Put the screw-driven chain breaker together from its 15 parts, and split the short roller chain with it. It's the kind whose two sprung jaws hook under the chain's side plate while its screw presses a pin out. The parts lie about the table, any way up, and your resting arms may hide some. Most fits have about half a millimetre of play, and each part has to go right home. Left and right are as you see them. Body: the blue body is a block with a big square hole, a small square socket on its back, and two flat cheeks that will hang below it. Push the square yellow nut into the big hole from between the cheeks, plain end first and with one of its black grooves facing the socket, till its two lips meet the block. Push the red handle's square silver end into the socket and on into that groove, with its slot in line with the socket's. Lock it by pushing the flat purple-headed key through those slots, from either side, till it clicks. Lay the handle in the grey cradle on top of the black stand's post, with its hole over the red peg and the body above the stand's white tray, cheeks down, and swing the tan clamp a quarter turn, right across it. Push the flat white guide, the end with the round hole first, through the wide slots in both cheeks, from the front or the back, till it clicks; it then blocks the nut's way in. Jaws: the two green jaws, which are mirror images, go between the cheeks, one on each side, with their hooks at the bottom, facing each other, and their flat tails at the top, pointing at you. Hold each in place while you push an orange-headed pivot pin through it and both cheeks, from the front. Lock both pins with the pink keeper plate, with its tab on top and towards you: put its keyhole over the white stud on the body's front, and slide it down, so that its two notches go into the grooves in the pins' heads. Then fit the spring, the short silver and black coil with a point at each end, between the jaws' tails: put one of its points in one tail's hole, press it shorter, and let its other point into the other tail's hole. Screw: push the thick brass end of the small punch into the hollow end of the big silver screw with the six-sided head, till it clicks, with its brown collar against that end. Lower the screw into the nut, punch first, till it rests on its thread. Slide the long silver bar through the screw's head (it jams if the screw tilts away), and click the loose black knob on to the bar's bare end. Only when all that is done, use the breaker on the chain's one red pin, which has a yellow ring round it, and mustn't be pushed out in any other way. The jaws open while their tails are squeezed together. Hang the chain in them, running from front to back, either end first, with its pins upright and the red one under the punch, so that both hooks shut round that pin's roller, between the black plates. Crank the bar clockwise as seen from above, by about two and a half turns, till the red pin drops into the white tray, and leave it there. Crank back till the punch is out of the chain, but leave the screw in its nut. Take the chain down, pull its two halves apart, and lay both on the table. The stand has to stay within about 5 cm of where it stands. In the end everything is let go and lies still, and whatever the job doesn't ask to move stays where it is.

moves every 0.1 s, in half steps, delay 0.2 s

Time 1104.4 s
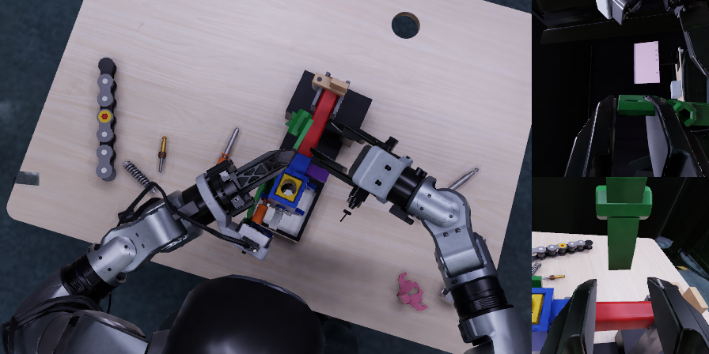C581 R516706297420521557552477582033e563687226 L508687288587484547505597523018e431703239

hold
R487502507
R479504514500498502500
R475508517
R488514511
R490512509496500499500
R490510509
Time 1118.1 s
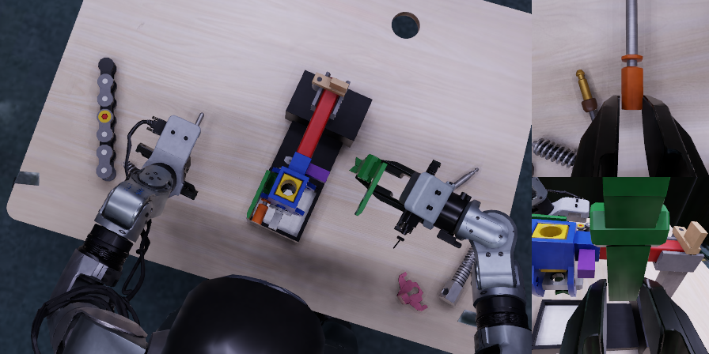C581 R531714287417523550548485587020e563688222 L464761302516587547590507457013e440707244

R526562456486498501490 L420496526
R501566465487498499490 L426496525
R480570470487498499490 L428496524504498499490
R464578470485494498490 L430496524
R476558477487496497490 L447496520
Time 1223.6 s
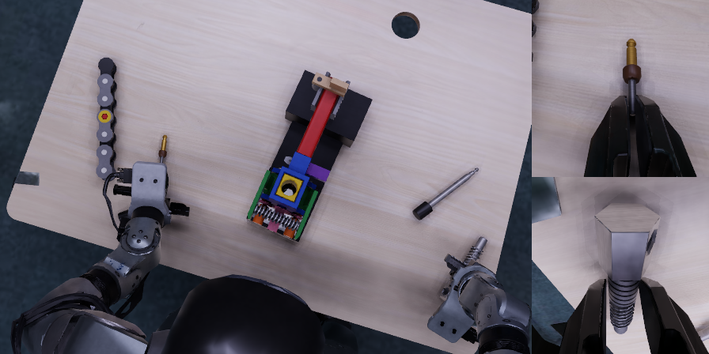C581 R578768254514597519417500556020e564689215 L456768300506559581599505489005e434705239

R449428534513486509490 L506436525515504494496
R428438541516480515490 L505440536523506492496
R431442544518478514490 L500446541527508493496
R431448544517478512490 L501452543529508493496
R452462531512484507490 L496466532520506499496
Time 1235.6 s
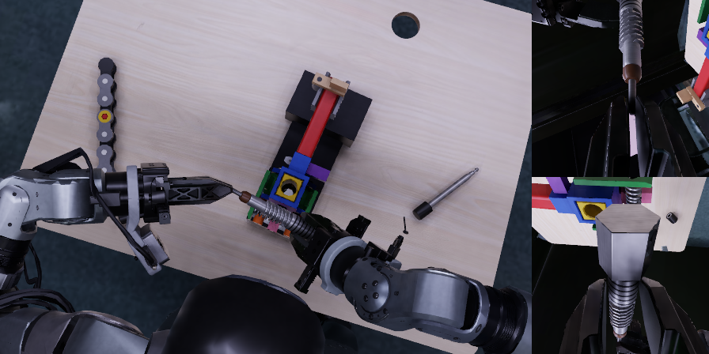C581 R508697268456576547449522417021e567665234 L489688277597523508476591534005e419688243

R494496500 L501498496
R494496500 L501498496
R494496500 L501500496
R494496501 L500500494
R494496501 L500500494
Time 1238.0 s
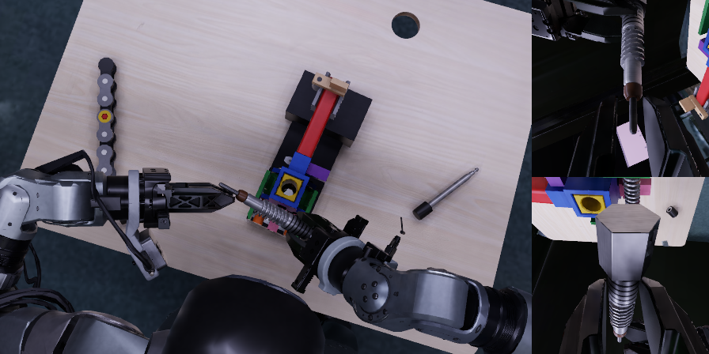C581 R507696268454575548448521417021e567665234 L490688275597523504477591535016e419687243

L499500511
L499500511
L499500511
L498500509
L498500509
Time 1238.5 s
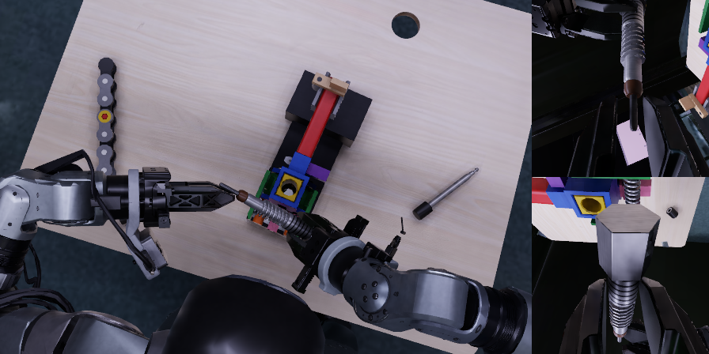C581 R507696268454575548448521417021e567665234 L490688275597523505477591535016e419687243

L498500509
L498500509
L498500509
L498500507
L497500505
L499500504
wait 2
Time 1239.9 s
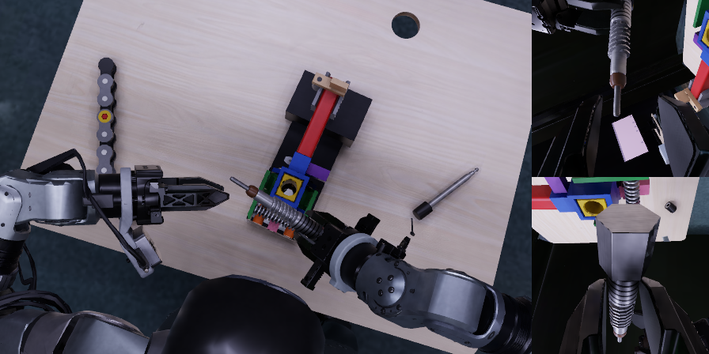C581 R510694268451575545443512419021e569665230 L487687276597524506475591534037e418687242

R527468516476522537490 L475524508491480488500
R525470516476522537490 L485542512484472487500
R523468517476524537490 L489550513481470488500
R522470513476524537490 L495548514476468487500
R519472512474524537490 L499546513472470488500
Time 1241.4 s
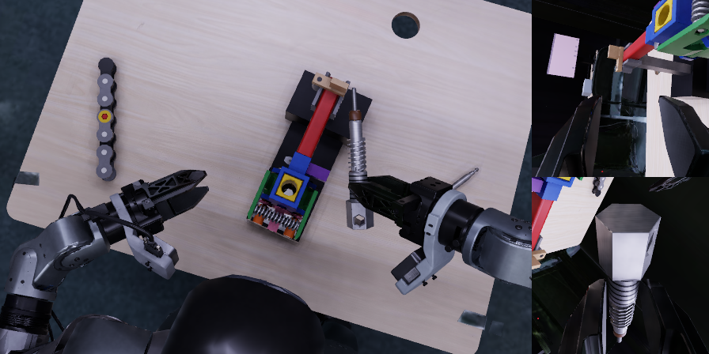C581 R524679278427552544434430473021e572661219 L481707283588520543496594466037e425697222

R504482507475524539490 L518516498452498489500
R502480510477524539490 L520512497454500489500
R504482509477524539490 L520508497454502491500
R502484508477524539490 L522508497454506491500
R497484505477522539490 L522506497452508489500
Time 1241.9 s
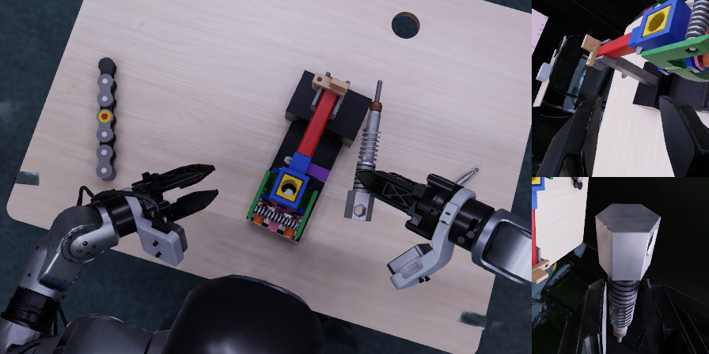C581 R526676280424542550451413498021e572660216 L483711283588528538503577437037e424697224

R497486505477524539490 L521506495452508489500
R495486505477524539490 L521506495452510491500
R495486505477524539490 L521506495454512491500
R493488506477524539490 L523504494454514491500
R493490506477524539490 L521504493452514491500
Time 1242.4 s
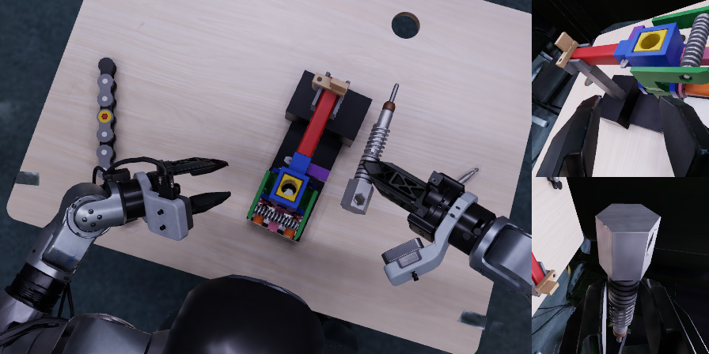C581 R526675281424532557476405521021e573660212 L488712284592533522502552415037e423696232

R491492504477524539490 L523502492454516491500
R491494504477524539490 L523500492456518490500
R490496502476524537490 L525496492459520492500
R488498503476524537490 L525494492459520494500
R488500503476524537490 L520494491466516494500
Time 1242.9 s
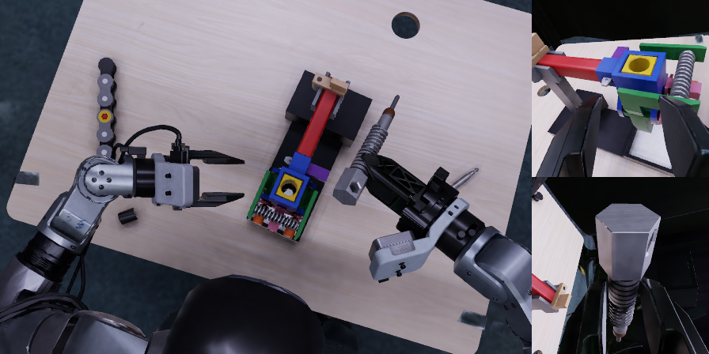C581 R525675283429524566505408539021e572658209 L493711284595530501494522403037e425697242

R486502503475524539490 L516496492472514495500
R488506501474526537490 L509498494485508498500
R486508501474526537490 L505498497493504498500
R484510500474524535490e502518500 L503498495
R484512500474524535490 L503498497
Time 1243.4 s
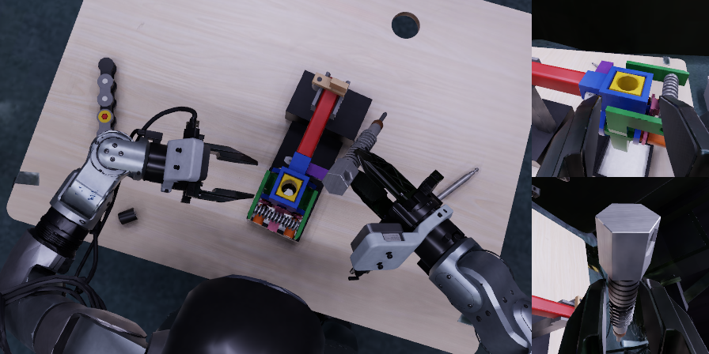C581 R522675284436518574536421550020e572658208 L496710283596525486485502401037e428697248

R483510498476524535490 L503498497
R481510499478524535490 L503498497
R479512497476524535490 L503498497
R476518496475524533490 L503498497
R476524494473524534490 L503498497
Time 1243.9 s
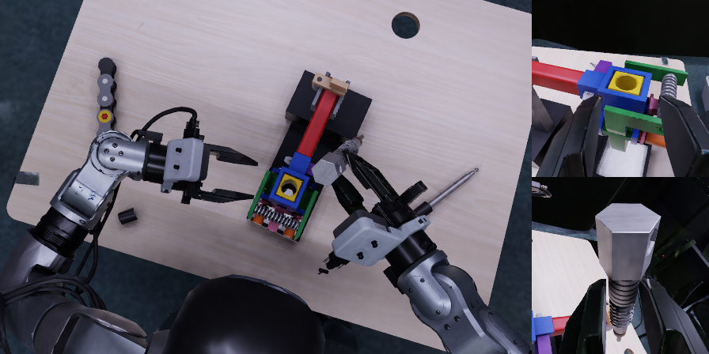C581 R518678284445516582564444553020e572663210 L496711283596525486485501401037e428697248

R473526492473522534490 L504498499
R475528492473522532490
R471528491473522532490
R473528492476520527490
R477524491481516521490
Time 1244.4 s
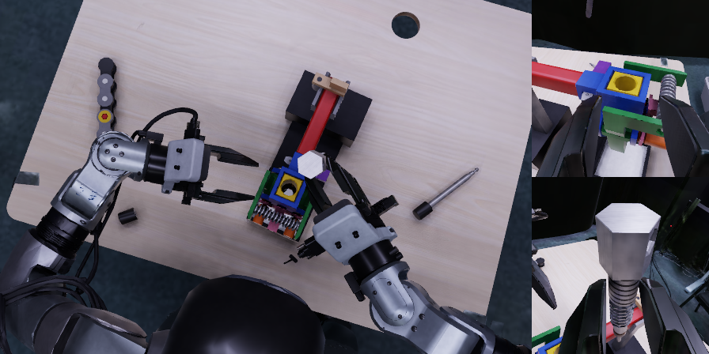C581 R512681284456519588583473548020e571671218 L496711282596525486485501401037e428697248

R485522491485512514490
R485516491490508511490
R488510493494506508490
R488506495496504507490
R490506494496504507490
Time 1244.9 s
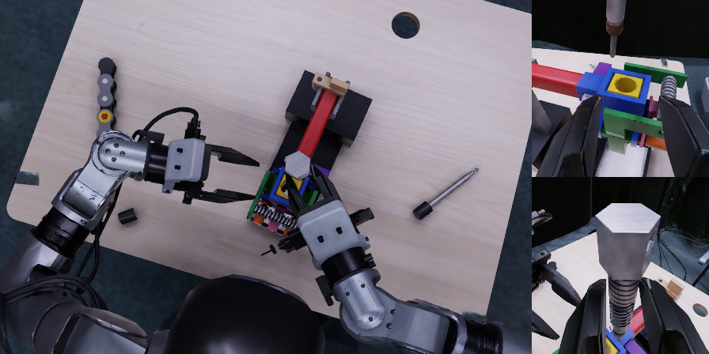C581 R508686283462524590591490541020e567679224 L496710283596524486485501401037e428698248

R488508495496504507490
R488508495494504508490
R490508494494504508490
R495506495495504505490
R497502497
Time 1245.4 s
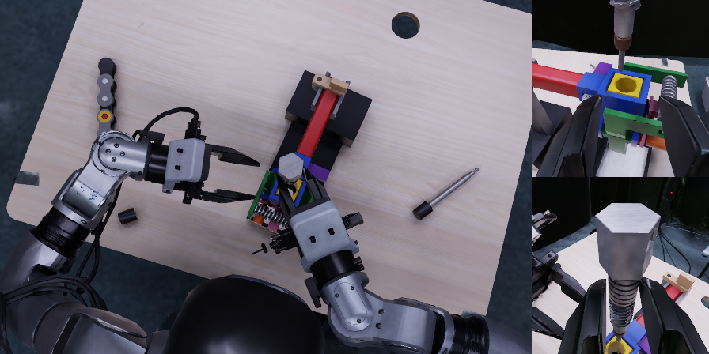C581 R506687282464525590592496538020e565682227 L496710283596525486485502401037e428698248

hold
hold
hold
hold
R500500498
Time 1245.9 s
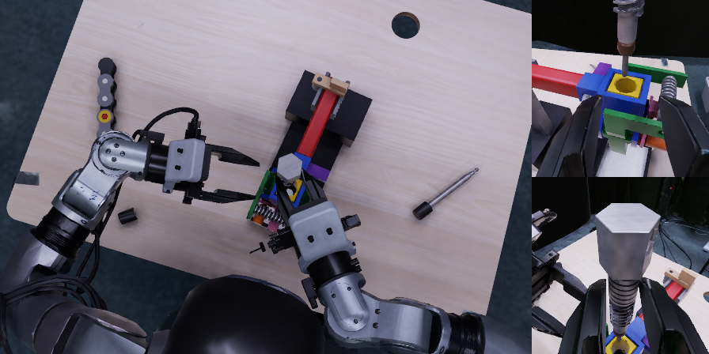C581 R505688282465526590593498537020e565683227 L496710283596525486485502401037e428698248

R504502499
R504518499
R504532499500498500490
R502540501
R500540502
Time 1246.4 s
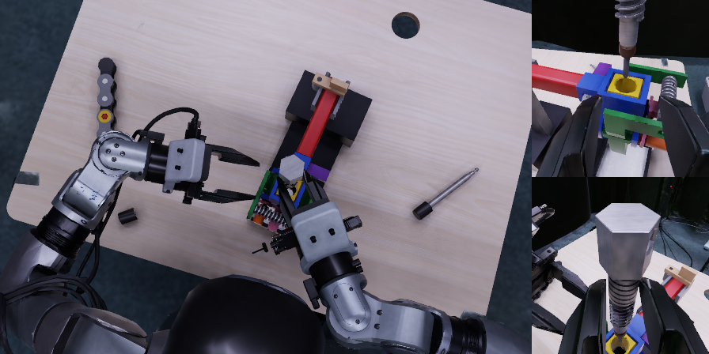C581 R506690282465526590593498537021e565683225 L496710283596525486485502401037e428698248

R500538502
R498532500
R498526500
R496514499
R498512499
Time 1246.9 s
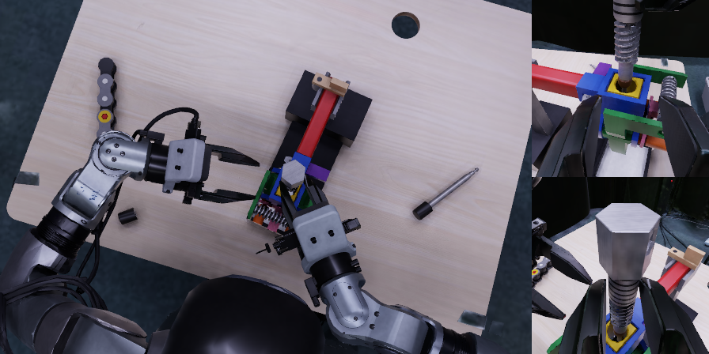C581 R507699282465527590593498537021e564688220 L496710283596525486485502401037e428698248

R497512497
R497512497
R495510497
R496510499
R498512499
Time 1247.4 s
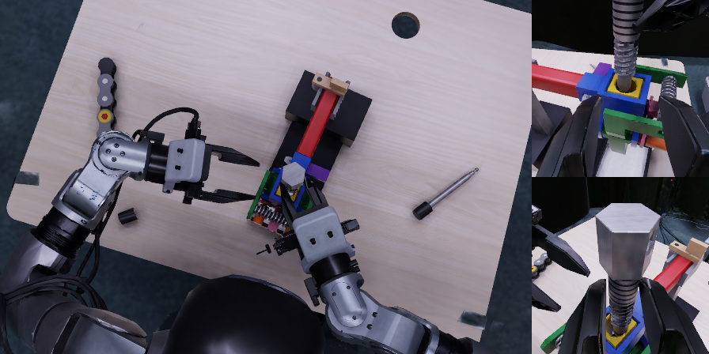C581 R507702282465526590593497537021e563689218 L496710283596525486485502401037e428698248

R497510497
R495504497
R495500497
R495500497
R495498497
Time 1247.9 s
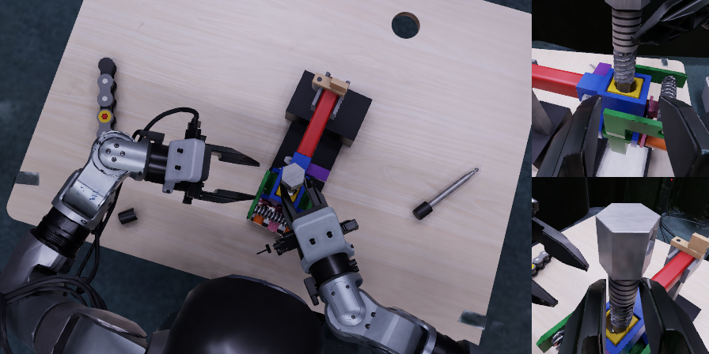C581 R507704283465526590593497537021e563690217 L496710283596525486485502401037e428698248

R495498497
R495498495
R495500495
R495498495
R495498497e503494503
R495498497
R495498497
R497500495
R497500497
R497498497
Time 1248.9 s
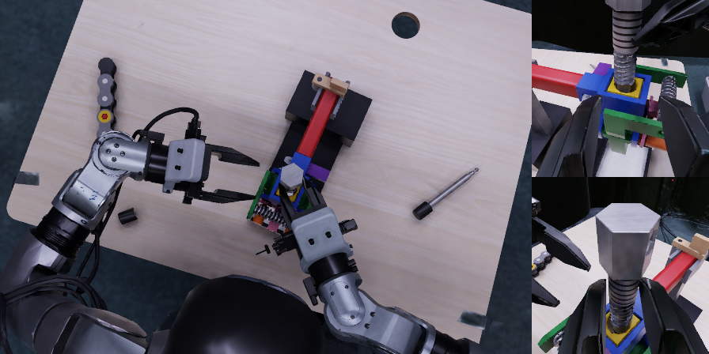C581 R507704282465526590593497537021e563689218 L496710283596525486485502401037e428698248

R497498497
R497498497
R497498497
R497498497
R497498497
R497498497
R497498497
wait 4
R500504502
R500506502
R501510504
R503512503
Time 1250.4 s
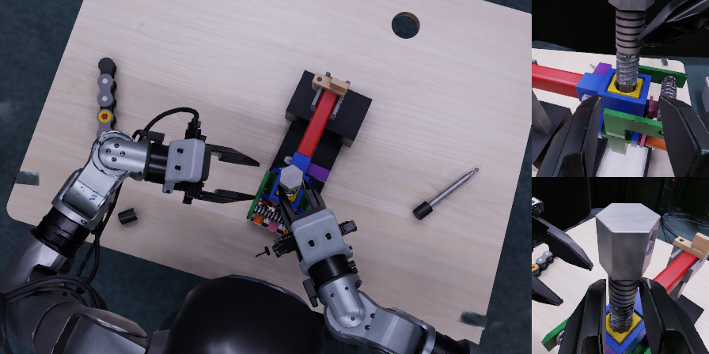C581 R506704282464526590593498538021e563689218 L496710282596525486485502401037e428698248

R501512504498502500490
R502512501
R502514501
R502516501
R500514502
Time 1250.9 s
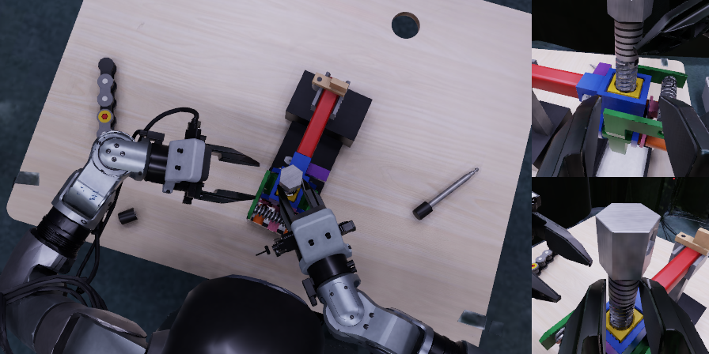C581 R506706282464526590593499537021e563690217 L496710282596525486485502401037e428698248

R500514502
R500512502
R500512502
R500512502
R500514502
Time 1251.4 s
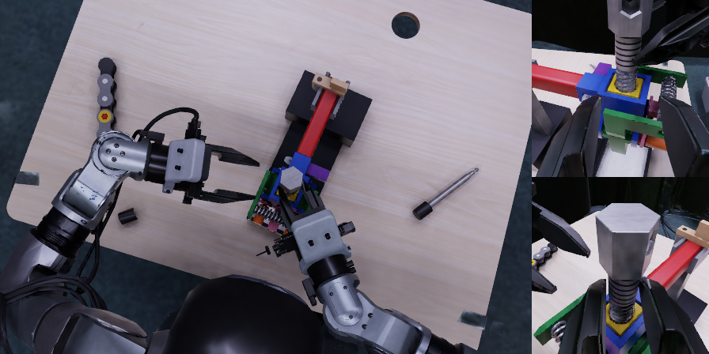C581 R507708282464526590593499537021e562691216 L496710282596525486485502401037e428698248

R500512502
R500512502
R500512502
R500514502
R500510500
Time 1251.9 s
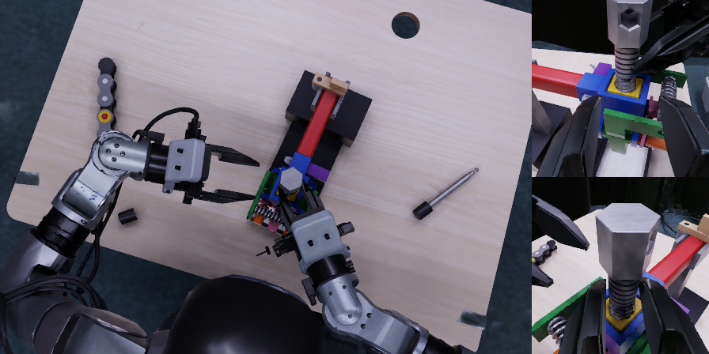C581 R507711282464526590593499537021e562692216 L496710282596525486485502401037e428698248

R500512500
R500512500
R500514502
R500512502
R500508500
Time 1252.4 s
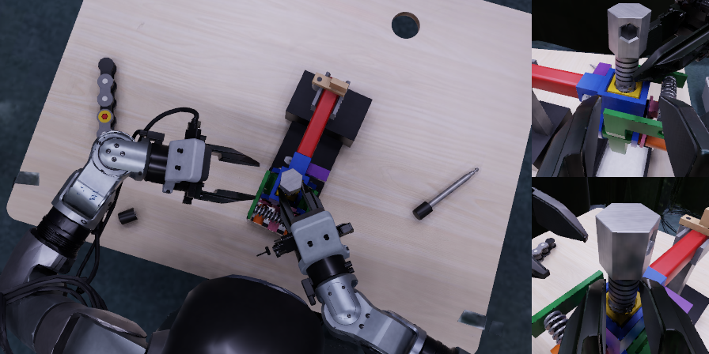C581 R507713282465526590593499537021e561692215 L496710282596525486485502401037e428698248

R500504500
hold
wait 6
R500502500500500498514
R500502500500500498512
R500502500500500498509
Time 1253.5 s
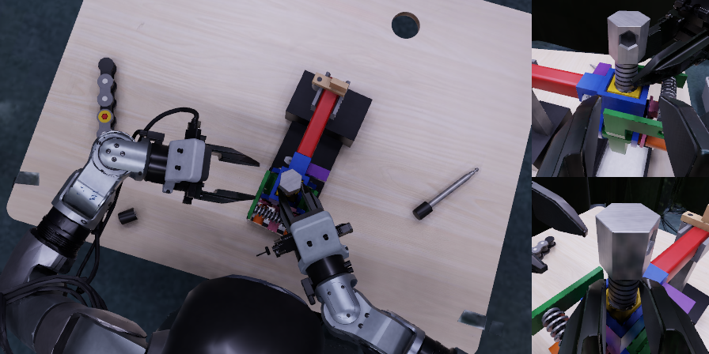C581 R506714282464526590593499537021e561693215 L496710282596525486485502401037e428698248

hold
hold
hold
hold
hold
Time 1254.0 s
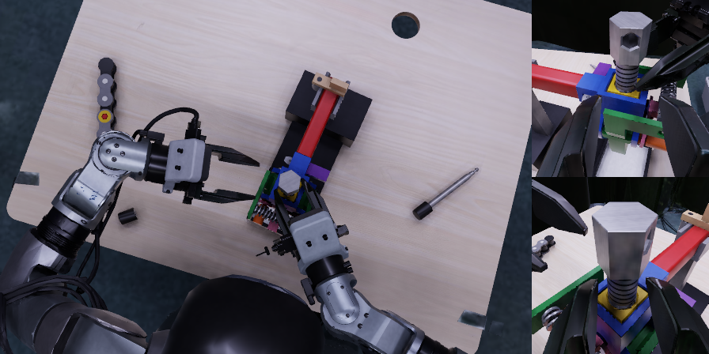C581 R506714282465527590593498537031e561693215 L496710282596525486485502401037e428698248

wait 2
R505496488 L500498498
R511490477 L501498498
R520486464
R527482460499504504500
R548486479495512505500
R565486504493520506500
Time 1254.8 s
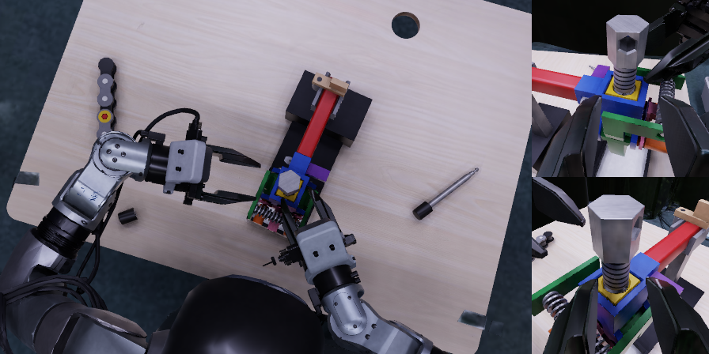C581 R510713278466528590593497537031e563690212 L497710282596524485484502401037e428698248

R560492516493522506500
R563502519491526506500
R571508521487530507500
R573514521487528505500
R575520518487532505500 L516504498
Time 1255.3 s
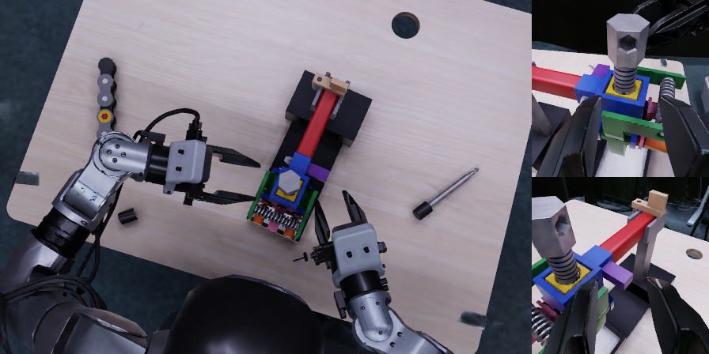C581 R521712279477531592597501524031e567685208 L497710282596525485484502401037e428698248

R577524520487536507500 L532506496500502498500
R566522516489530505500 L532508496
R568526516487532505500 L536512495
R574534514485536506500e491516496 L540516496500502500500
R559524512489528505500e491516496 L534512496
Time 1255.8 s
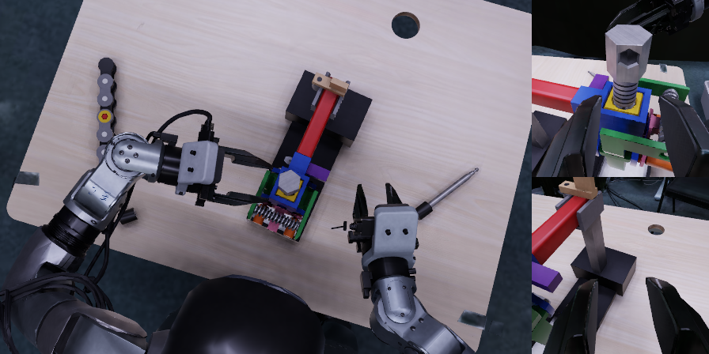C581 R536716283496540592600507502031e567683207 L501710282596523484484502401037e430699249

R558532508489530505500 L532514494
R564538509486536503500 L534514496
R569554505483544506500 L528510497
R570558501481544505500 L514508499
R563562494481546505500 L504504499500500502462
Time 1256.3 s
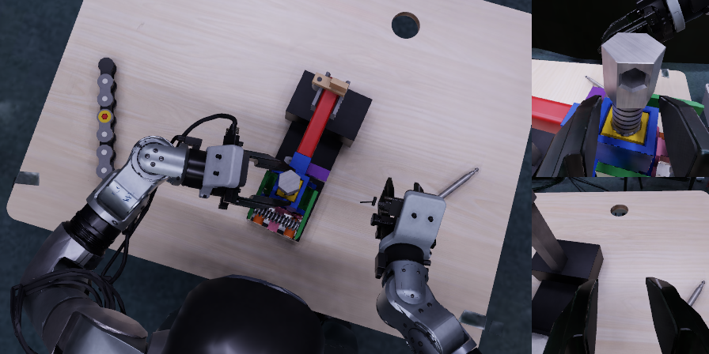C581 R547724285515549586597511477031e565688208 L508712281596522484483502402037e434701251

R558566492481546507500 L504502499502500500462
R548570486481544507500 L502500500502502500476
R547572484481546505500 L501500498500502500480
R534576479481544505500 L501502496500502500480
R527574477481542505500 L501502498500502500480
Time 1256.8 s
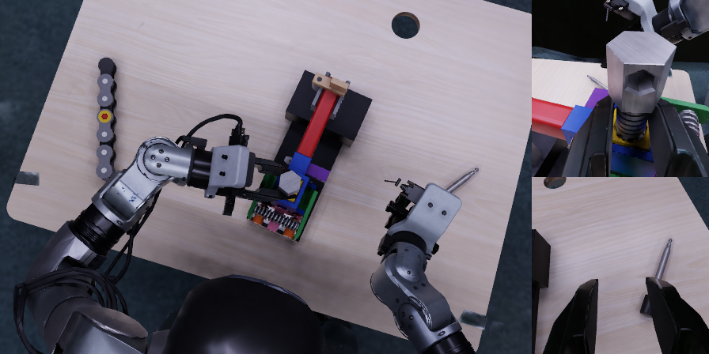C581 R556739283536562569584510447031e560694211 L509713281596523485484502401020e435702251

R524552480486530503500
R516544483488524503500
R511538485492520502500
R507538486492520502500e469518508
R507530488492516500500
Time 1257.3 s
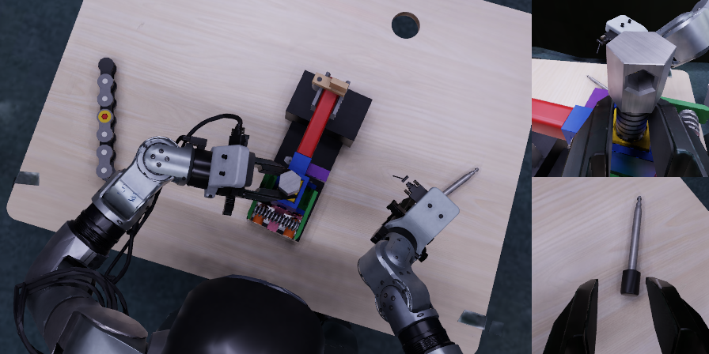C581 R559752279548571552569506428031e552700215 L509713281596522484483502401020e435702251

R510524489493514498500
R509522487493510498500
R506516492496508499500
R505512497498506499500
R503510497498506500500
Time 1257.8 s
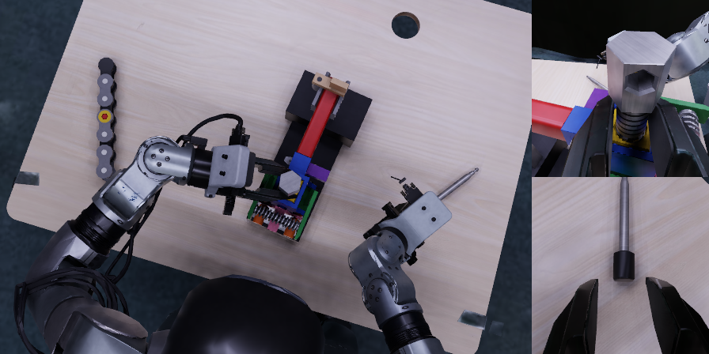C581 R559758277551574543561503421031e547703217 L510713281596522484483502401020e435702252

R501512498
R501510498498506500500
R501510498
R504504499
R504502499
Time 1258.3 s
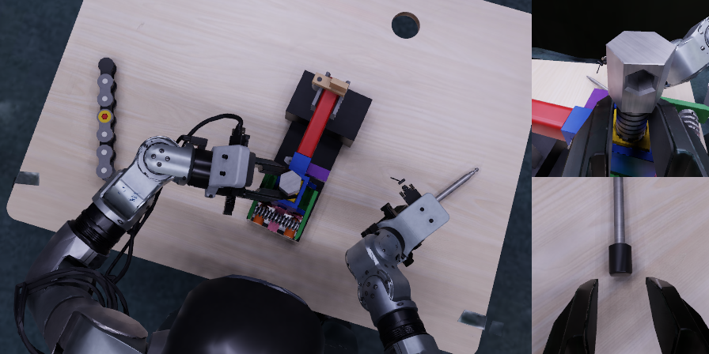C581 R558761276552576540558502419031e546704218 L510713281596522484483503401020e435702252

hold
hold
hold
hold
hold
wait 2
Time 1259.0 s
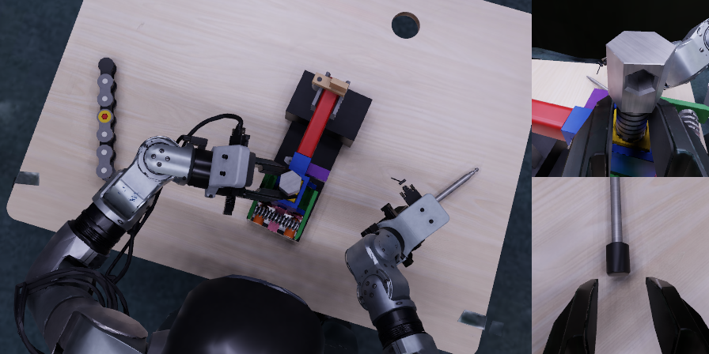C581 R559761276553576539558502418031e545704219 L510713281596522484483503401020e436702252

R506514509
R512526514498498500500
R513526511
R517524504
R515522502
R516520504
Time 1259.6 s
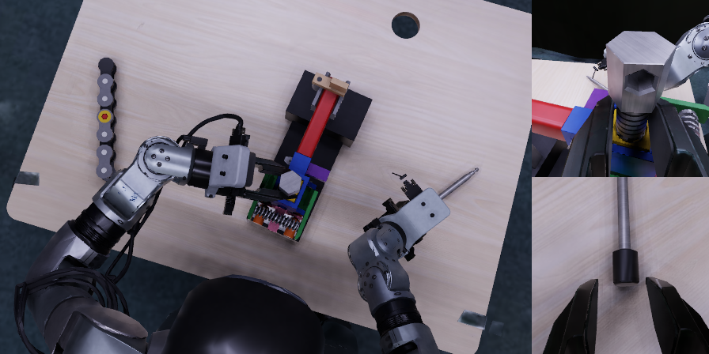C581 R560764279552576539559502419031e544704222 L510713281596522484483503401020e436702252

R513516503
R511514501
R508508500
R507508502
R507508502
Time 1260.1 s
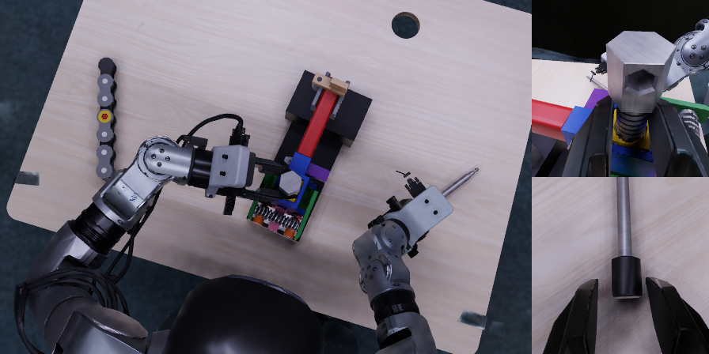C581 R562768280552576539558502419031e542703225 L510713281596522484483503401020e436702252

R509510502
R508508500
R506506500
R504502499
R502500500500498500469
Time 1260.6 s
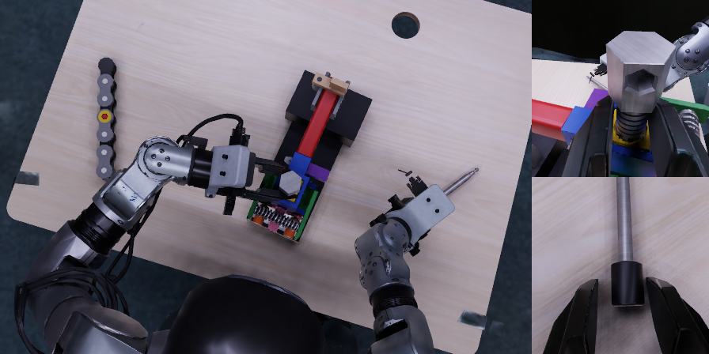C581 R563769281552576539558502419031e541703228 L510713281596522484483503401020e436702252

R502500500500498500469
R500502500498498500481
R500502498498500500481
R499502496498500500481
hold
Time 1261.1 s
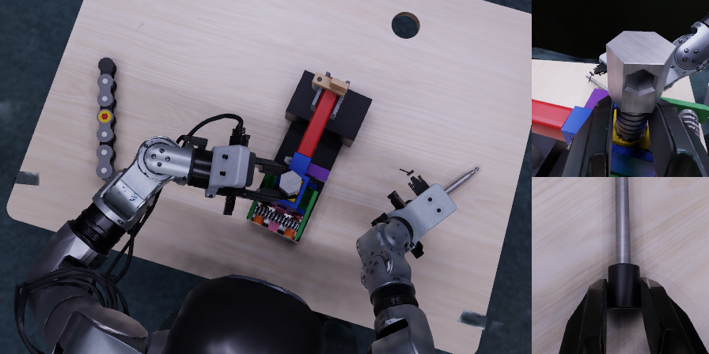C581 R563769281552576539559502419020e541703228 L510713281596522484483503401020e436702252

hold
R501502498
R501502498
R501502496
R501502496
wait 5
R500484500 L500498500
R499466502 L500496502
R499450502502496500490
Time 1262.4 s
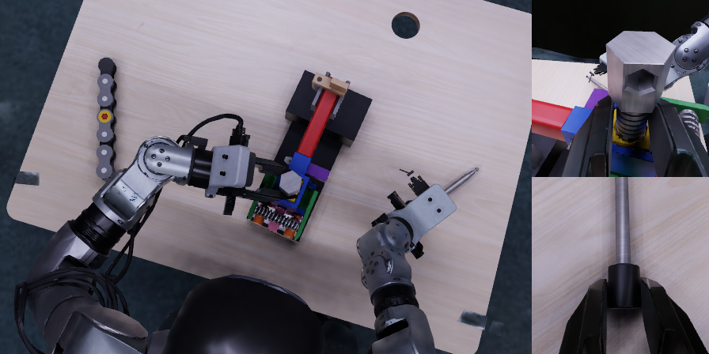C581 R563769281552576539558502419020e542703227 L510713281596522484483503401020e436702252

R498444507504492499490
R514444499507480494490
R532442494508470490490
R531444492509462485490
R530444495508458483490
